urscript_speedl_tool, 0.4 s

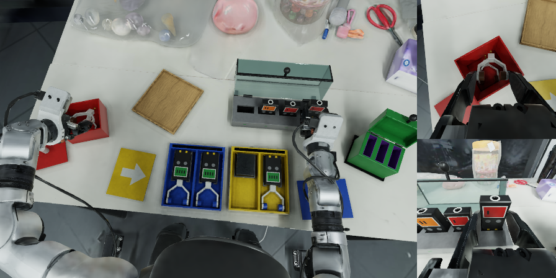R 267 616 307, 13 16 98, 99 -1 -13, 40. L -323 624 277, 17 80 57, 95 2 -31, 53. Camera 692, 0 94 35, 100 0 0

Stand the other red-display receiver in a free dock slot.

speedl(in_tool([-0.002, -0.003, 0.002, 0.06, -0.13, -0.02]), a=5) # right
rq_move(168) # right
speedl(in_tool([0.000, 0.000, 0.000, 0.00, 0.00, 0.00]), a=5) # left
rq_move(128) # left
